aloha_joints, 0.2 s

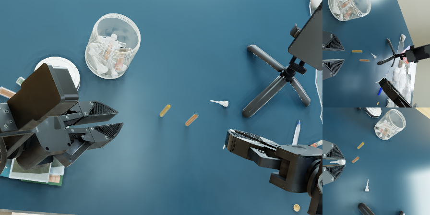R joints -52 -70 82 -139 -105 11 -49, 375 -109 106, 55 33 -77, 22 -94 -25, 9. L joints -5 72 -38 -123 45 8 -16, 375 105 104, 40 -79 -47, -89 -46 0, 16. Camera 116 226 703, 43 -29 -86, 1 -94 33
[-0.095, 1.255, -0.659, -2.155, 0.779, 0.139, -0.280, 0.15, -0.910, -1.225, 1.426, -2.418, -1.825, 0.186, -0.862, 0.09]

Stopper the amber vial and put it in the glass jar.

[-0.095, 1.255, -0.659, -2.155, 0.779, 0.139, -0.280, 0.15, -0.761, -1.177, 1.530, -2.379, -1.302, 0.003, -0.827, 0.00]
